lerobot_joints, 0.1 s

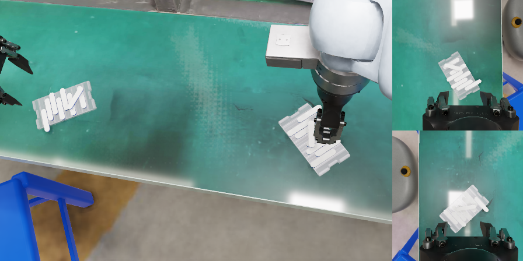R joints 54 44 -109 98 47 -36 -43, 458 -249 97, 1 4 -100, 99 -13 1, 60. L joints 119 55 -56 -86 -47 9 46, 520 266 110, 5 -8 -100, -98 17 -6, 59. Camera 153 -201 861, 35 19 -92, 7 -98 -17
{"right_j1.pos": 54.4, "right_j2.pos": 44.0, "right_j3.pos": -108.8, "right_j4.pos": 97.8, "right_j5.pos": 47.4, "right_j6.pos": -36.0, "right_j7.pos": -43.4, "right_grip.pos": 58, "left_j1.pos": 118.9, "left_j2.pos": 54.9, "left_j3.pos": -56.4, "left_j4.pos": -86.2, "left_j5.pos": -47.5, "left_j6.pos": 9.4, "left_j7.pos": 46.5, "left_grip.pos": 58}

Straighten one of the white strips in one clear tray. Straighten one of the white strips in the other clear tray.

{"right_j1.pos": 55.9, "right_j2.pos": 47.8, "right_j3.pos": -111.9, "right_j4.pos": 96.1, "right_j5.pos": 48.5, "right_j6.pos": -34.8, "right_j7.pos": -44.2, "right_grip.pos": 58, "left_j1.pos": 120.9, "left_j2.pos": 58.1, "left_j3.pos": -56.7, "left_j4.pos": -82.6, "left_j5.pos": -46.2, "left_j6.pos": 7.0, "left_j7.pos": 48.8, "left_grip.pos": 57}
